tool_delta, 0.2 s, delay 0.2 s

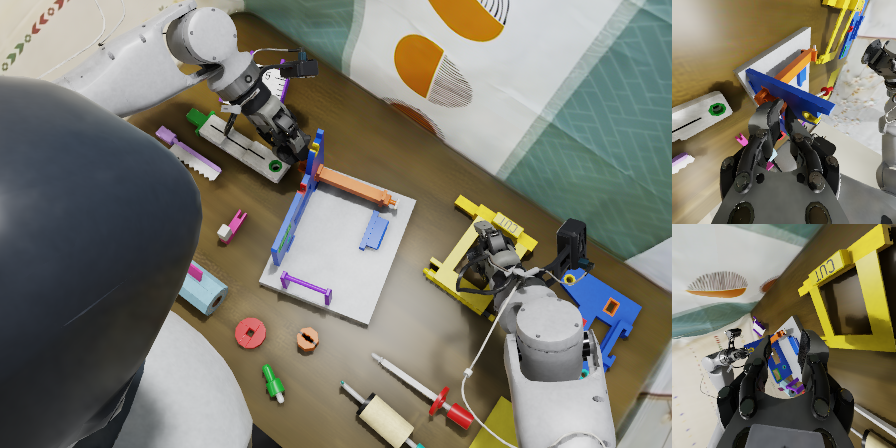R 224 959 321, -15 60 79, 23 80 -56, 38. L -56 988 476, 58 70 -42, 57 -71 -40, 1. Camera 1105, 0 94 33, 100 0 0

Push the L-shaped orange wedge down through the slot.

R518505491502500496501 L499497500501500500499
